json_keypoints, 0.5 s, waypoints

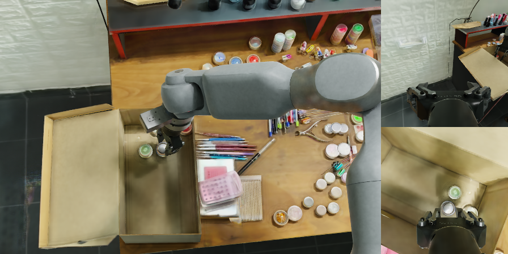R 443 71 25, -7 22 -97, 96 29 -1, 36. L 296 595 266, 72 -37 -59, -46 -89 -1, 102. Camera 94 63 1201, 32 -6 -95, -18 -98 0
{"right": {"points": [451.8, 44.1, 142.1, 416.2, 62.7, 25.6, 469.9, 78.8, 25.3]}, "left": {"points": [209.3, 639.9, 336.8, 267.5, 541.4, 266.0, 323.9, 649.3, 266.9]}}

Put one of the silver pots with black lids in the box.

{"right": {"points": [451.9, 44.7, 135.2, 419.6, 64.4, 18.7, 466.6, 78.7, 18.5]}}
